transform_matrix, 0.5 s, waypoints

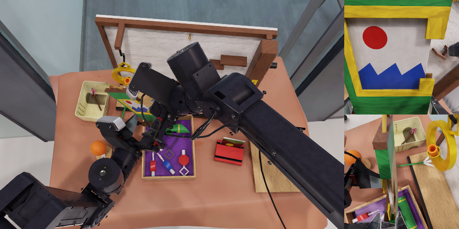R 379 33 231, 26 57 -78, 91 -41 0, 16. L 377 57 153, 90 -43 -8, -31 -75 58, 72. Camera 126 -3 813, 37 0 -93, -3 -100 -1
right matrix: 0.315 0.912 0.261 0.379 0.709 -0.409 0.574 0.033 0.631 0.004 -0.776 0.231; gripper: 0.016
left matrix: 0.316 -0.307 0.898 0.377 0.497 -0.752 -0.432 0.057 0.808 0.582 -0.085 0.153; gripper: 0.072

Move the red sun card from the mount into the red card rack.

right matrix: 0.301 0.918 0.257 0.388 0.707 -0.396 0.585 0.054 0.639 0.006 -0.769 0.209
left matrix: 0.321 -0.307 0.896 0.377 0.494 -0.753 -0.435 0.057 0.808 0.582 -0.090 0.151; gripper: 0.031
